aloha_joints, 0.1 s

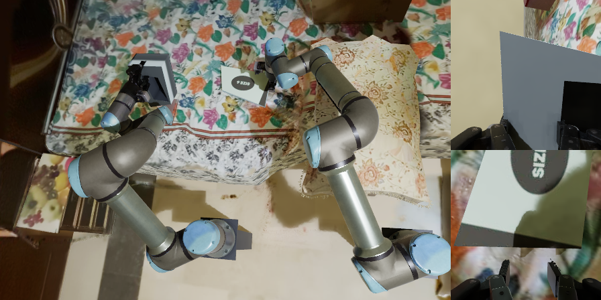R joints 114 -23 44 -115 -84 123, 730 148 46, 2 12 -99, 99 -14 0, 48. L joints 117 -54 103 -212 -127 -80, 672 656 360, 95 -20 -26, -26 2 -97, 53. Camera -6 -6 1372, 28 26 -92, 7 -97 -25
[2.036, -0.942, 1.801, -3.692, -2.215, -1.404, 0.60, 1.990, -0.400, 0.775, -2.010, -1.471, 2.141, 0.55]

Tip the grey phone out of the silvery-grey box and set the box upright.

[2.001, -1.113, 1.844, -3.335, -2.165, -1.272, 0.14, 1.990, -0.400, 0.775, -2.010, -1.471, 2.141, 0.55]
